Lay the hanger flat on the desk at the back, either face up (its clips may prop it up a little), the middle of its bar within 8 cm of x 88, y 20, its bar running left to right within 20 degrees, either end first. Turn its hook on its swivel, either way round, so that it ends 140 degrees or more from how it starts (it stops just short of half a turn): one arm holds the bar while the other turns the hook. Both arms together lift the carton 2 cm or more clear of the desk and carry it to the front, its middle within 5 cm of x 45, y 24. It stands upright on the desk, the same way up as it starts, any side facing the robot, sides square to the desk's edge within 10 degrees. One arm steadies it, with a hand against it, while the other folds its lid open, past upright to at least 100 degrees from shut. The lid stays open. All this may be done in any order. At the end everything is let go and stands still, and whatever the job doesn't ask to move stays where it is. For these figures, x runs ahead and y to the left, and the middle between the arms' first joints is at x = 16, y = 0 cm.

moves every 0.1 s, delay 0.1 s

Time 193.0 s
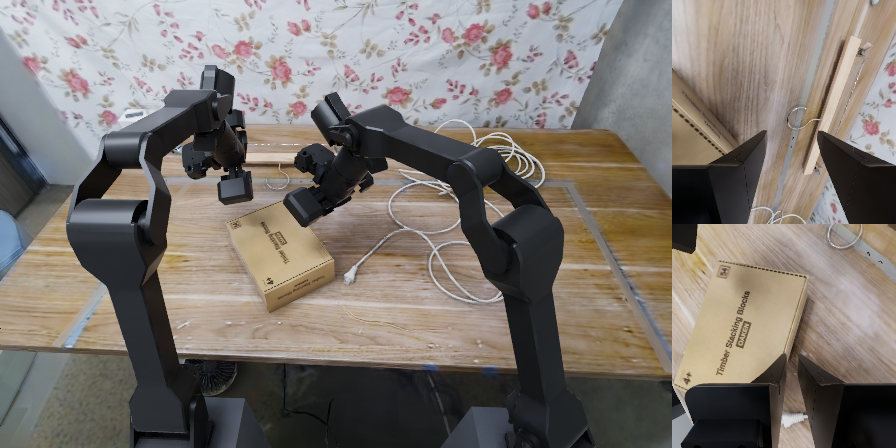C547 R487634378458589518566517573010 L450629406505587549485453587046

R502501499496503501500 L496496486497499499500
R502501499496503500500 L496495486498499498500
R502501498497503500500 L497496489
R502500498497503500495 L499498489497499498505
R501501497495504500495 L499500486495498498505
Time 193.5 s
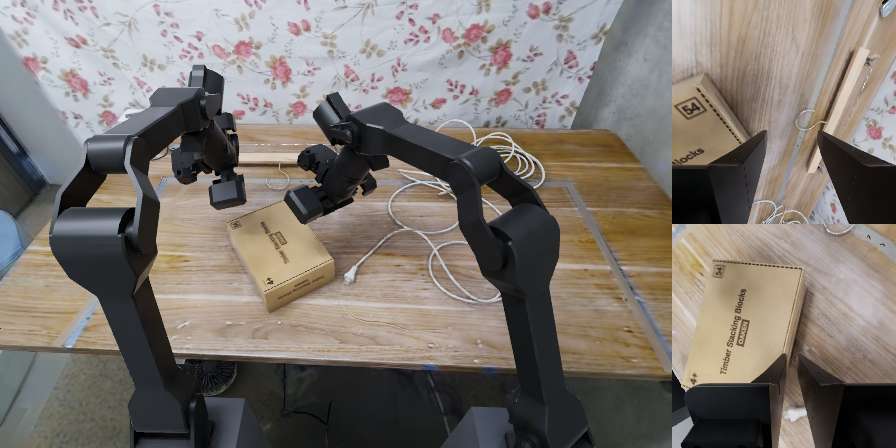C547 R488635377458590514570522568007 L448627399506589545481457588046

R502501498494504500500 L499499485495498498500
R502501498494504500505 L499498485496497498500
R503501499495504500505 L499499485496497497500
R503501499496504500505 L499499486496498497500
R503501498495505500500 L500500486495498497508
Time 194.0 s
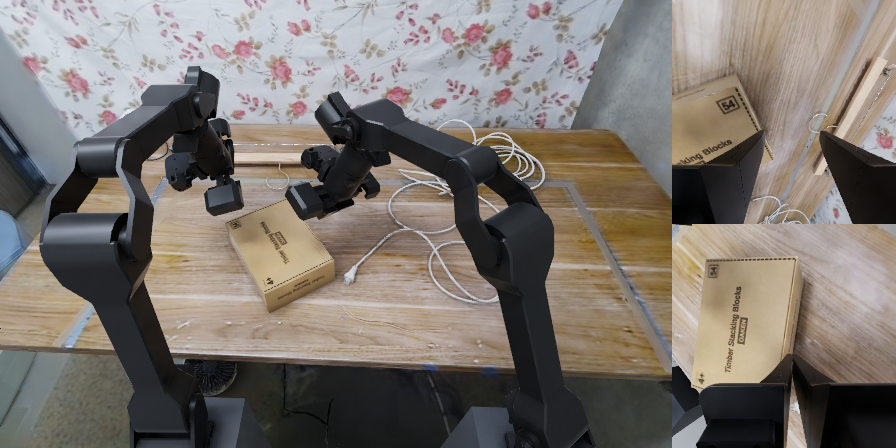C547 R489635376459591509575527560000 L448627392508592538476465590050

R503501498494505500500 L500501485494497497508
R502500498494505500500 L501502485494497497500
R503500498494505499500 L502501485495497497500
R503500497494505500500 L502501485495497497500
R502500498496503500500 L501500489496498498500
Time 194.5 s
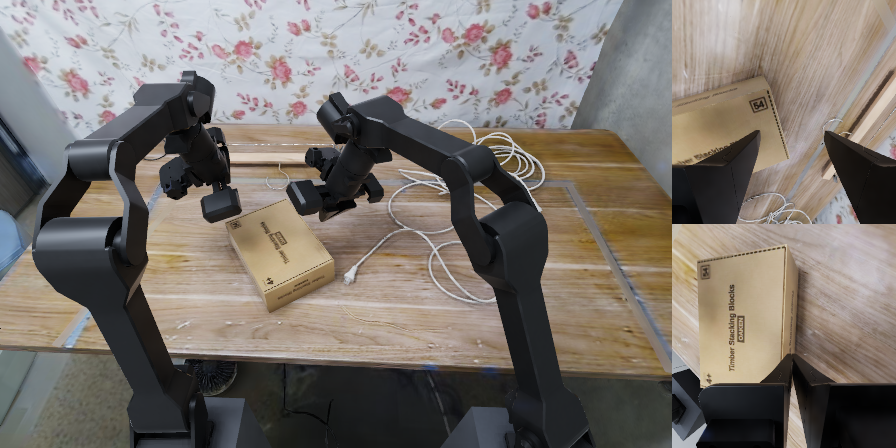C547 R490636375461592504580532551000 L448628385510595529470475592058

L502502490496498498506
L503503488495498497506
L502503485495497496505
L503503485495497497500
L503503485495497497500
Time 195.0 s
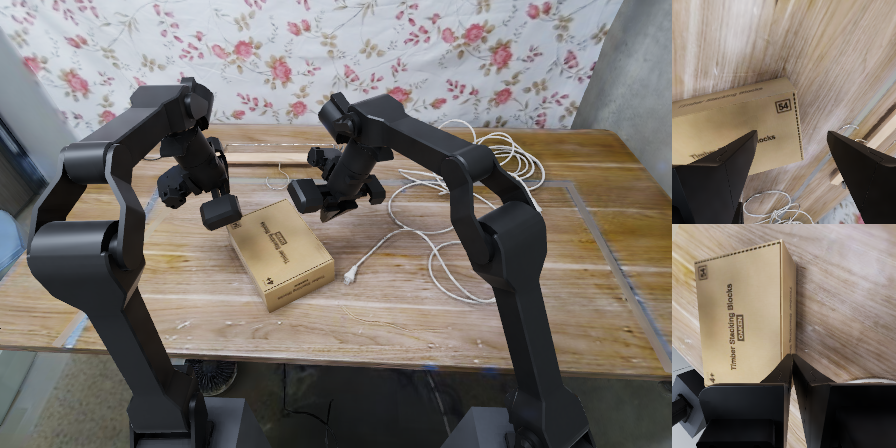C547 R491636375460592502581534548000 L448629379513597522465484592064

L502502488496498498500
L502502488495498498508
L503502487495497497508
L504502485495497496505
L503503485495497497500
